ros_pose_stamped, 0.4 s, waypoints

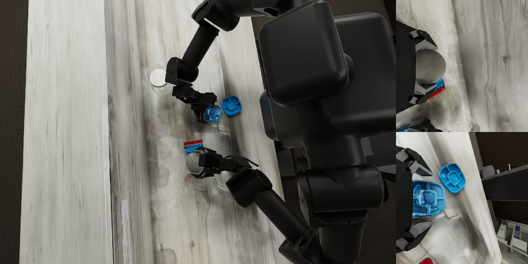R 174 -111 14, -62 33 -71, 46 89 0, 107. L 292 117 117, 74 -18 -64, -24 -97 0, 86. Camera 286 166 1024, -3 -19 -98, -99 12 0
right_pose: {position: {x: 0.1744, y: -0.1114, z: 0.0141}, orientation: {x: -0.222, y: -0.898, z: -0.090, w: 0.369}}
right_gripper: {position: 0.1066}
left_pose: {position: {x: 0.2924, y: 0.1174, z: 0.1172}, orientation: {x: 0.900, y: -0.108, z: 0.419, w: 0.050}}
left_gripper: {position: 0.0860}

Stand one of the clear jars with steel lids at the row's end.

right_pose: {position: {x: 0.1711, y: -0.1098, z: 0.0109}, orientation: {x: -0.222, y: -0.897, z: -0.090, w: 0.372}}
right_gripper: {position: 0.0784}
left_pose: {position: {x: 0.2884, y: 0.1184, z: 0.1252}, orientation: {x: 0.900, y: -0.108, z: 0.419, w: 0.050}}
left_gripper: {position: 0.1066}
